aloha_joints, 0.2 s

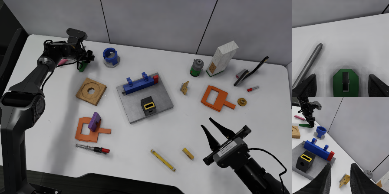R joints -10 66 -24 -77 -54 28, 292 -193 266, 73 65 -20, 67 -63 40, 22. L joints 2 144 -116 -13 36 20, 601 312 28, 49 -9 -87, -16 -99 1, 62. Camera 101 -46 870, 38 6 -92, 16 -99 0
[0.037, 2.506, -2.029, -0.221, 0.637, 0.357, 0.62, -0.177, 1.148, -0.416, -1.336, -0.936, 0.482, 0.22]

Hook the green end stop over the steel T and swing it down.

[0.028, 2.536, -2.058, -0.221, 0.641, 0.358, 0.62, -0.177, 1.148, -0.416, -1.336, -0.936, 0.482, 0.22]
